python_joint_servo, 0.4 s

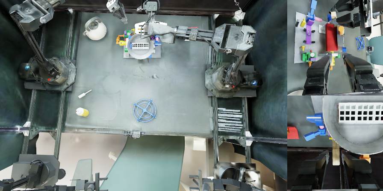R joints -16 16 -1 -32 67 83, 221 -46 158, 52 2 -85, -4 100 0, 25. L joints 53 17 -3 -49 80 45, 239 79 201, -46 -60 -65, -79 -7 61, 21. Camera -291 -28 1016, 18 0 -98, 4 -100 0
right.servo_j([-0.280, 0.279, -0.019, -0.553, 1.170, 1.453])
right.gripper.move(0.025)
left.servo_j([0.918, 0.290, -0.053, -0.863, 1.395, 0.785])
left.gripper.move(0.021)

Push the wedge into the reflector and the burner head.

right.servo_j([-0.283, 0.282, -0.025, -0.550, 1.165, 1.450])
right.gripper.move(0.022)
